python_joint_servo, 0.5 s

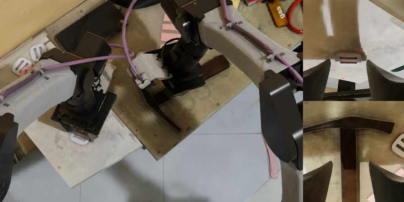R joints 29 121 93 -64 -28 -93, 324 -37 49, -24 40 -89, 86 52 0, 60. L joints -24 100 57 -48 0 -2, 223 169 18, -2 1 -100, -37 -93 0, 58. Camera -16 13 882, 34 0 -94, 0 -100 0
right.servo_j([0.506, 2.104, 1.625, -1.112, -0.484, -1.616])
right.gripper.move(0.060)
left.servo_j([-0.416, 1.739, 0.992, -0.842, -0.001, -0.038])
left.gripper.move(0.058)

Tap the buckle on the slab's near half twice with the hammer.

right.servo_j([0.497, 2.131, 1.544, -1.029, -0.483, -1.620])
left.servo_j([-0.294, 1.640, 1.081, -0.925, -0.008, -0.023])
